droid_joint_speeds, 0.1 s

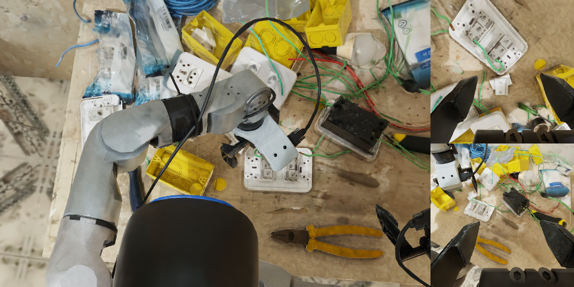R joints 27 -39 -71 -47 35 69 68, 166 -279 203, 75 32 -57, 38 -92 -2, 82. L joints -92 13 -88 29 -14 15 -74, 268 -60 71, -16 -12 -98, -69 72 3, 82. Camera 17 -15 883, 30 2 -95, 7 -100 0

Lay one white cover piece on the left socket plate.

[0.00, 0.00, 0.00, 0.00, 0.00, 0.00, 0.00, 0.00, -0.19, -0.01, -0.29, 0.16, -0.01, -0.12, 0.02, 0.00]
